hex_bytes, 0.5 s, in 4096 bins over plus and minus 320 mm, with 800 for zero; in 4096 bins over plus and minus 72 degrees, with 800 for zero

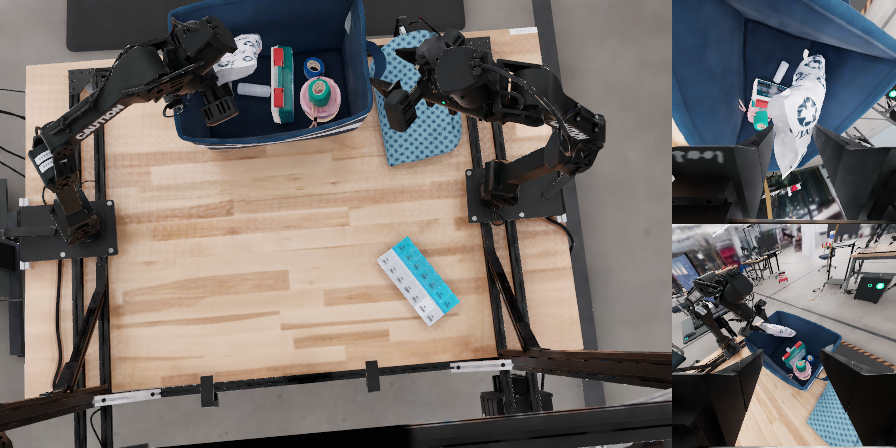R 86 988 428, -74 46 48, 61 18 77, 66. L -215 1173 500, 28 87 41, -39 -29 87, 42. Camera 1479, 0 98 18, 100 0 0

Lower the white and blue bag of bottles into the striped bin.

8008008008008008002BB8447CEA0B84D95B86AFFF
